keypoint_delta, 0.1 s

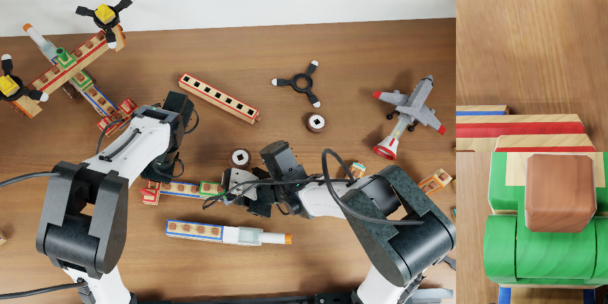R 10 879 232, -70 71 8, 12 1 99, 31. L -174 842 289, -27 96 0, 13 3 99, 31. Camera 893, -1 93 36, 100 1 0

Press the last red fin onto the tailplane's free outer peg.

R505506494508505530501506468 L497509493498499465506500526
